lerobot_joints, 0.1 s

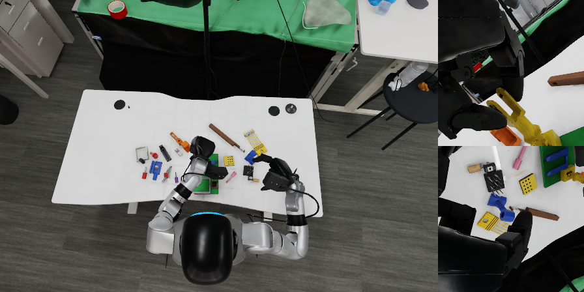R joints 15 -49 -19 -23 7 10 35, 223 -183 180, -10 71 -70, 97 23 9, 93, tips -4 29 133, -7 141 128, -42 45 65. L joints -27 5 -34 9 101 16 -30, 351 41 106, 30 41 -86, -84 55 -4, 19, tips 15 -72 125, 13 -98 130, -36 -43 60. Camera -3 -33 1091, 36 0 -93, -2 -100 0
{"right_j1.pos": 14.8, "right_j2.pos": -48.8, "right_j3.pos": -18.6, "right_j4.pos": -22.9, "right_j5.pos": 7.4, "right_j6.pos": 10.1, "right_j7.pos": 35.3, "right_grip.pos": 93, "right_thumb_x.pos": -3.8, "right_thumb_y.pos": 29.4, "right_thumb_z.pos": 133.4, "right_index_x.pos": -7.0, "right_index_y.pos": 141.0, "right_index_z.pos": 128.1, "right_middle_x.pos": -42.4, "right_middle_y.pos": 45.3, "right_middle_z.pos": 64.6, "left_j1.pos": -27.1, "left_j2.pos": 5.0, "left_j3.pos": -34.3, "left_j4.pos": 9.2, "left_j5.pos": 101.3, "left_j6.pos": 16.0, "left_j7.pos": -29.9, "left_grip.pos": 20, "left_thumb_x.pos": 15.0, "left_thumb_y.pos": -71.6, "left_thumb_z.pos": 125.0, "left_index_x.pos": 13.4, "left_index_y.pos": -97.6, "left_index_z.pos": 130.3, "left_middle_x.pos": -36.3, "left_middle_y.pos": -42.7, "left_middle_z.pos": 60.5}

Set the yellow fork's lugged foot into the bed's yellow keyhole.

{"right_j1.pos": 14.8, "right_j2.pos": -48.8, "right_j3.pos": -18.6, "right_j4.pos": -22.9, "right_j5.pos": 7.4, "right_j6.pos": 10.1, "right_j7.pos": 35.3, "right_grip.pos": 97, "right_thumb_x.pos": -3.7, "right_thumb_y.pos": 29.7, "right_thumb_z.pos": 133.5, "right_index_x.pos": -6.9, "right_index_y.pos": 140.4, "right_index_z.pos": 128.2, "right_middle_x.pos": -42.4, "right_middle_y.pos": 45.3, "right_middle_z.pos": 64.5, "left_j1.pos": -28.2, "left_j2.pos": 7.1, "left_j3.pos": -38.6, "left_j4.pos": 11.3, "left_j5.pos": 97.4, "left_j6.pos": 20.2, "left_j7.pos": -28.3, "left_grip.pos": 0, "left_thumb_x.pos": 15.0, "left_thumb_y.pos": -71.6, "left_thumb_z.pos": 125.0, "left_index_x.pos": 13.4, "left_index_y.pos": -97.6, "left_index_z.pos": 130.4, "left_middle_x.pos": -36.3, "left_middle_y.pos": -42.7, "left_middle_z.pos": 60.5}
